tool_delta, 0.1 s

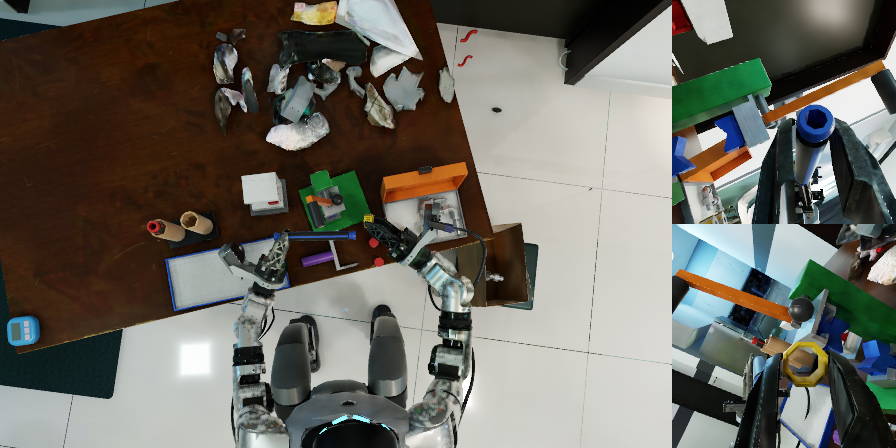R 70 1028 110, -80 -9 59, 21 89 42, 25. L -99 1025 83, 38 -41 83, -4 -90 -43, 18. Camera 1189, 0 99 10, 100 0 0

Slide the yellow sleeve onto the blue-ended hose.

R490489494514499502475 L500501501499500500482
